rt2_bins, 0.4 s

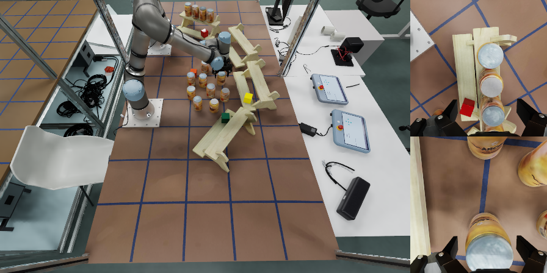R 545 -78 55, 0 0 -100, -99 -12 0, 88. L 325 601 299, 3 -2 -100, 53 85 0, 88. Camera 428 -1130 1005, -1 49 -87, 100 0 -1

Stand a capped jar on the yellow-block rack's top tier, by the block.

0 128 128 129 128 128 128 116 128 128 128 128 128 128 0
